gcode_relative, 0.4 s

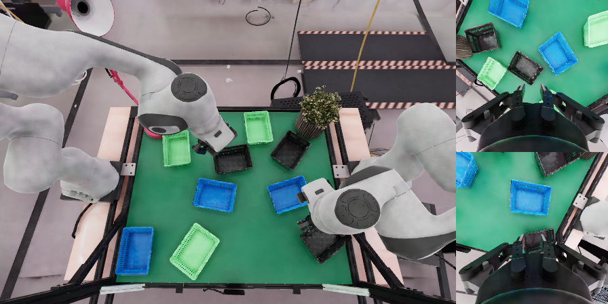R -166 -247 194, 7 -12 -99, 39 -91 14, 36. L 67 69 236, 7 -9 -99, -68 73 -12, 36. Camera -256 13 922, 40 1 -92, 0 -100 -1

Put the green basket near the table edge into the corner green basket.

T1 G91 G1 X-55.5 Y-8.7 Z-48.2 A-2.5 B-1.2 C7.1 S36.1
T2 G91 G1 X45.7 Y-87.0 Z-58.7 A-2.3 B-2.7 C25.6 S35.6
